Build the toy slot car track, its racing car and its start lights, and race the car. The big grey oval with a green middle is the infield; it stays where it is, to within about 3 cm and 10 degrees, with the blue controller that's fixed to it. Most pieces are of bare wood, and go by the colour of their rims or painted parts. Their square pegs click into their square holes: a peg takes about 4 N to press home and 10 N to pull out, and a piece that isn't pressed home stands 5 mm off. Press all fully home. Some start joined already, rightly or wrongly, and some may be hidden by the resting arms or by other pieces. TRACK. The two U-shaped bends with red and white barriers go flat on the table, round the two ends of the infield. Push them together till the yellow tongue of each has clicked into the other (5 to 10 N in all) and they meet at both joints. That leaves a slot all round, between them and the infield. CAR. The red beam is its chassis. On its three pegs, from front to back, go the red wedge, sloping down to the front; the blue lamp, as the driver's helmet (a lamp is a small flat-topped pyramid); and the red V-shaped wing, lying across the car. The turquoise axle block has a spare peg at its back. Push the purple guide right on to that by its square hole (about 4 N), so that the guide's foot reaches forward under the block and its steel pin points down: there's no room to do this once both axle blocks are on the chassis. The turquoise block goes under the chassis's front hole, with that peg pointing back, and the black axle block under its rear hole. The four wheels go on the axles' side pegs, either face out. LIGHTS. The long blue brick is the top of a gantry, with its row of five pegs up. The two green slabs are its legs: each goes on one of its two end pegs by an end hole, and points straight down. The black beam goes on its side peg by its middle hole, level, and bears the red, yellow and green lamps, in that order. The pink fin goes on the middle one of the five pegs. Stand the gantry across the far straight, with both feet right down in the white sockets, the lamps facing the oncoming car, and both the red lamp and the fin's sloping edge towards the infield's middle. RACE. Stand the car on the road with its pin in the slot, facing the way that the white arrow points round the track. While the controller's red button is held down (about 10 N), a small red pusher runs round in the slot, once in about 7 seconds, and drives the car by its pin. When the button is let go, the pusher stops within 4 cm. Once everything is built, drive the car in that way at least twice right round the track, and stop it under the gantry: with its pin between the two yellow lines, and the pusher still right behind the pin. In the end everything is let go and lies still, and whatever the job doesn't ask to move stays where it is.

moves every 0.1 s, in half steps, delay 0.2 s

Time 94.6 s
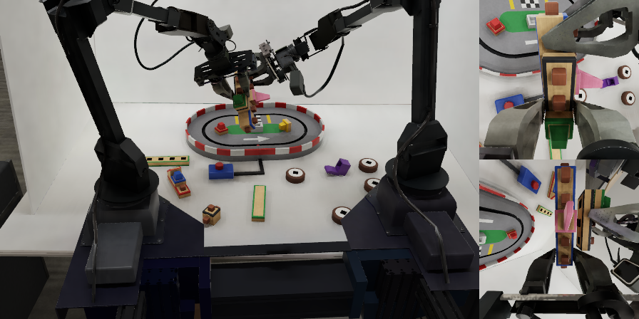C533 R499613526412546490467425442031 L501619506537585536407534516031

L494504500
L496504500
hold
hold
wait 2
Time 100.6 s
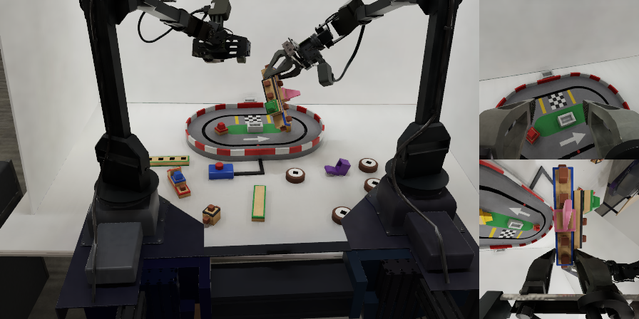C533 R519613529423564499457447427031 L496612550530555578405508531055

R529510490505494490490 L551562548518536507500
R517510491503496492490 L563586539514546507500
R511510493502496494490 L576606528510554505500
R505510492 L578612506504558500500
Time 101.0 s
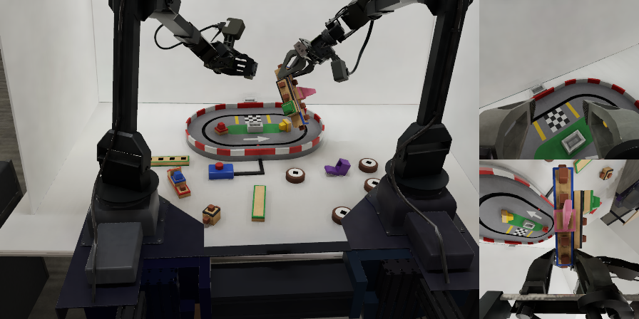C533 R527612529429570502454456423031 L505626562543548576414497550055

R503510492 L577612488500558498500
R502510494 L566602477496554496500
R502510494 L560594468494550496500
R500508496 L548572477496538496500
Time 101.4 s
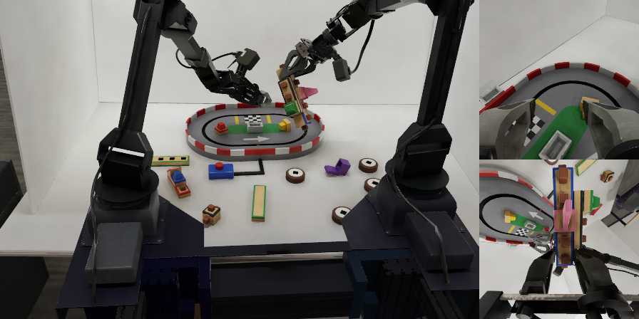C533 R528612529430571502454457422031 L519649562566549557436496577055

R500506498 L541560483498530496500
L534534498500516498500
L531512508500508498500
L523494512
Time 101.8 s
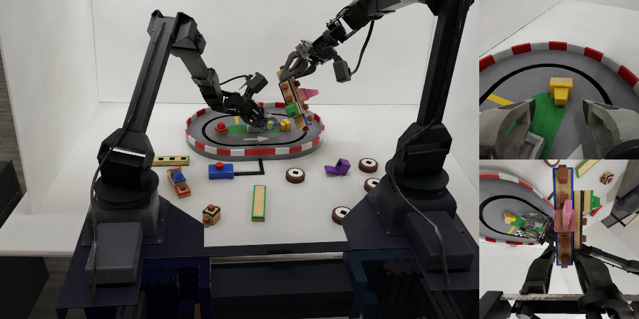C533 R528613528430571502454457422031 L528665557577550539455500589055

L516486507
L508484507
L505482508
L503480508
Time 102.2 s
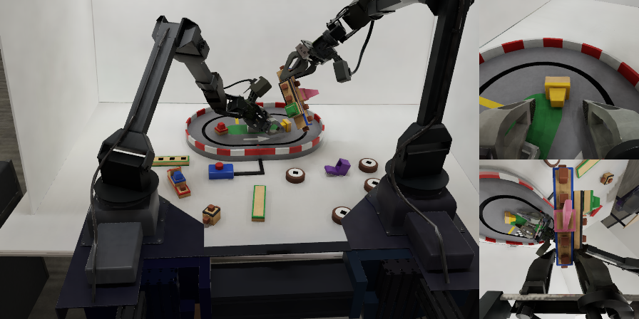C533 R528613528430572502454458422031 L530667557578550537457501590055

L506482506
L506482506
L506484504
L504486504
L502488504
L500488506
L500492502
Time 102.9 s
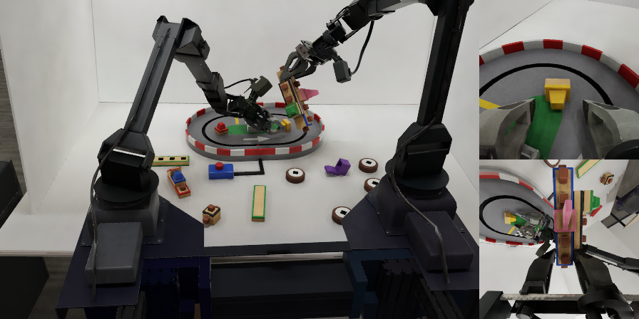C533 R528613528430572502454457422031 L531667557579549537457501590055

L498494504
L498496502
hold
hold
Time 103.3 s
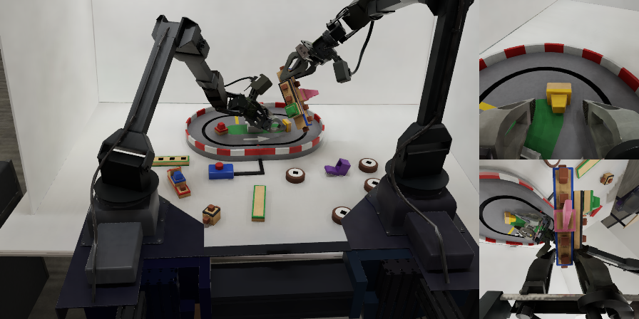C533 R528613528430572502454457422031 L531665558579549537457500590055

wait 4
L512510505500498500500
L523516512500496500500
L529520512
L528532504
L518532499
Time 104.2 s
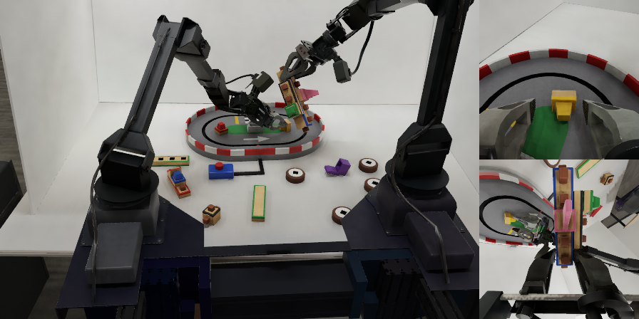C533 R528613528430572502454457422031 L534664561578548540455499589055

L508526499
L502522496
L500522494
L501522492
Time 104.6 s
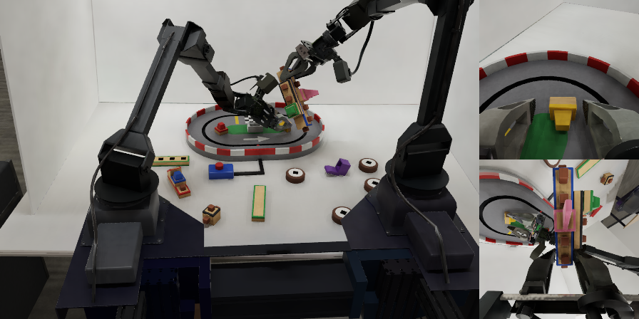C533 R528613528430572502454457422031 L536665561578548540455499589055

L500516494
L500510496500500502460
L502506498500500500460
L500502500500500500460
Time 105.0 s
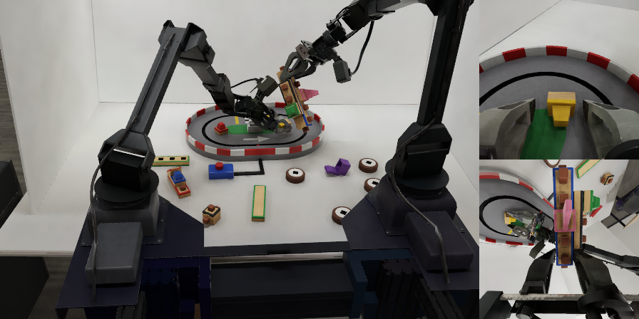C533 R528613528430572502454457422031 L536668561578549539455500589048

L500502498500500500470
L500502498500500500470
L500502498500500500470
hold
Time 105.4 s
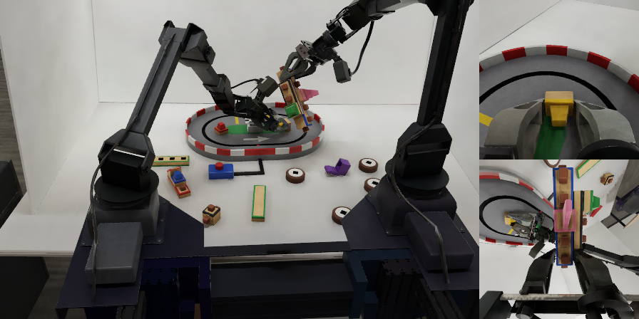C533 R528613528430572502454457422031 L536668561578548540455500589031

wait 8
L500482498
L502464498
L483450483
L464442465
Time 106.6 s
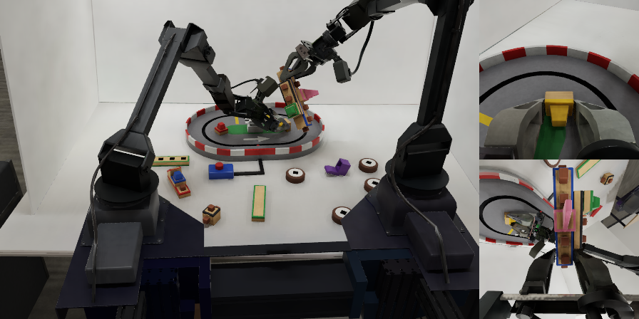C533 R528613528430572502454457422031 L536668560578549539455501589031

R519502487 L449446436492488497490
R538500479 L438450413480478499490
R555516484495494512490 L440438413476460502490
R565528495492488523490 L448418420478448504490
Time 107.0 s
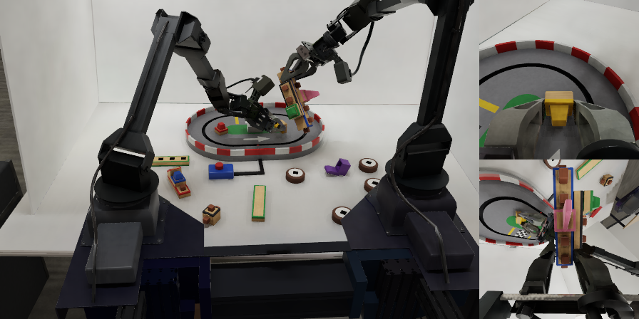C533 R529614527430572501455457422031 L530664549576552538453505588031

R531544520490484531490 L448392444485440507490
R493552540490484533490 L440378466489434507490
R448542554496484532490 L422378474488430505490
R423532561500486532490 L410384471484430505490
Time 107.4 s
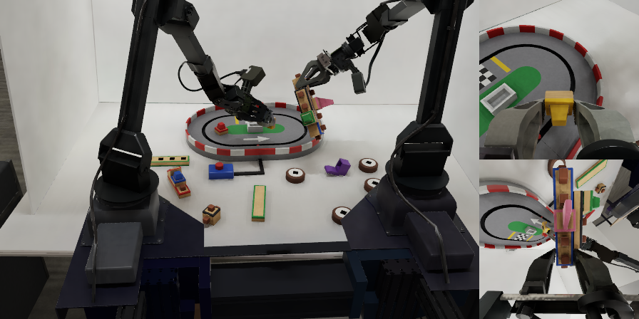C533 R537620528422562493467450420031 L520650537560561553428512568031

R404514557502488526490 L415402458478438502490
R430502531501492516490 L445438460480460499490
R426492529503494512490 L450448444472460496490
R415486536503496510490 L463464435458458495490
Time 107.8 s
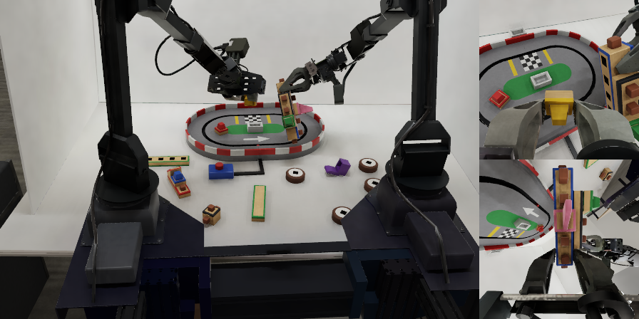C533 R524626538413547486483445418031 L505630529533569564407514532031

R398484545503496508490 L477472428450460498490
R399482537504496506490 L512490469462474497490
R411480532 L535494513480486499490
R447476512 L532506534492494499490
